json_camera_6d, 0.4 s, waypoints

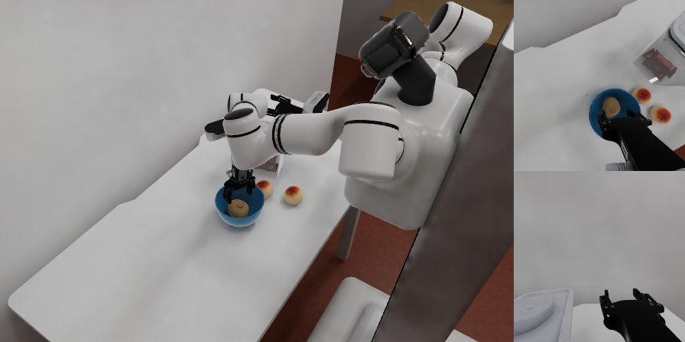R 40 -233 1466, -82 -38 43, 57 -61 55, 62. L -52 68 1242, -7 68 73, 84 -35 41, 62. Camera 1006, 0 -72 -70
{"right": {"position": [0.040, -0.233, 1.466], "rotation": [-0.055, -0.695, -0.717, 0.567, -0.613, 0.551], "gripper": 0.062}, "left": {"position": [-0.052, 0.068, 1.242], "rotation": [-0.535, -0.639, 0.553, 0.842, -0.351, 0.409], "gripper": 0.062}}

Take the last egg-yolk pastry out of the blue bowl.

{"right": {"position": [0.040, -0.233, 1.466], "rotation": [-0.055, -0.695, -0.717, 0.567, -0.613, 0.551], "gripper": 0.062}, "left": {"position": [-0.054, 0.105, 1.280], "rotation": [-0.535, -0.638, 0.554, 0.842, -0.351, 0.409], "gripper": 0.062}}
